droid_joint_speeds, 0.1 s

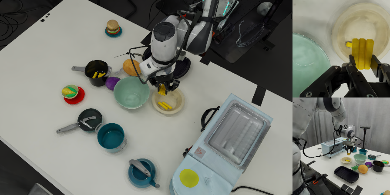R joints 9 34 10 -105 -2 140 -8, 615 207 131, -1 7 -100, -43 90 7, 32. Camera 995 513 981, -31 -34 -89, -74 67 1

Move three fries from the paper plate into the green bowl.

[-0.27, 0.43, 0.03, 0.76, -0.30, -0.37, -1.21, 1.00]
